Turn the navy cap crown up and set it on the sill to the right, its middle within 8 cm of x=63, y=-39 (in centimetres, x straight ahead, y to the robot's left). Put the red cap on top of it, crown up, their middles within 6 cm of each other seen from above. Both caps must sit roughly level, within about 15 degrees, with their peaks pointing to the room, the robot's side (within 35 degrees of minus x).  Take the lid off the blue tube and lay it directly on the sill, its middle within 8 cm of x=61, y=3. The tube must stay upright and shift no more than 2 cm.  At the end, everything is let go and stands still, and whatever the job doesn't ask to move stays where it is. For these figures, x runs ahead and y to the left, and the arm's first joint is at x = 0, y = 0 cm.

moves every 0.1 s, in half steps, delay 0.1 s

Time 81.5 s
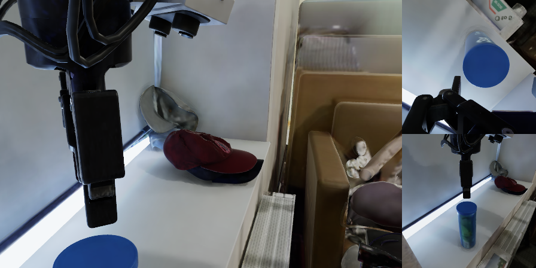C518 R474539317500600499541499409085e586438347

hold
hold
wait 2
R500520500
R497542501502498501500
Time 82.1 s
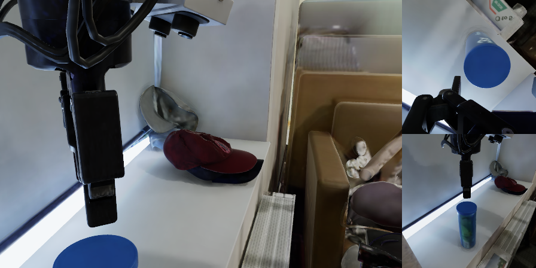C518 R474540318500600499541499409085e585439348

R495560502
R494572499
R494570498
R495564496
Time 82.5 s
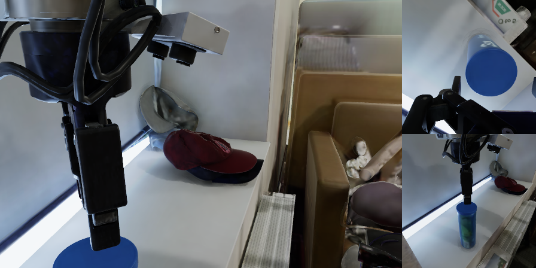C518 R474546318501600501542500409085e583440349

R495552496
R495544496
R497536497
R497530497
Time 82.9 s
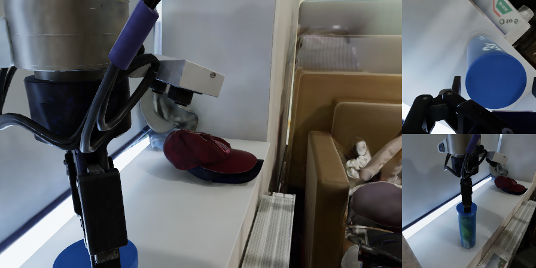C518 R474555318502600500542500409085e579442352

R497520497
R499514497
R499508497500500504463
R499506497500500504463
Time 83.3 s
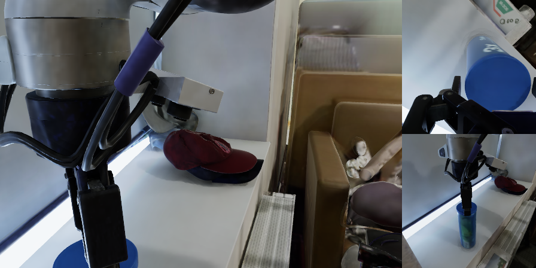C518 R474557318502600500542499409082e577443353

R499504497500500504466
R499502497500500504472
R498498499500502504472
R502492501500502504472
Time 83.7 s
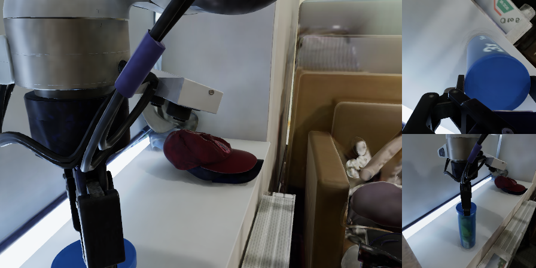C518 R473557318501600500542500409076e577443353

R502478501
R504464502
R504436500
R506412501
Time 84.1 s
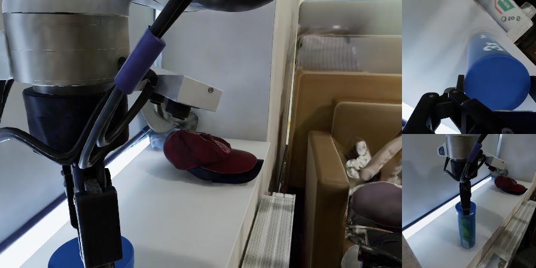C518 R473555318500600501542501409076e578442352

R509422499
R514444502
R517468501
R517484501496496494490
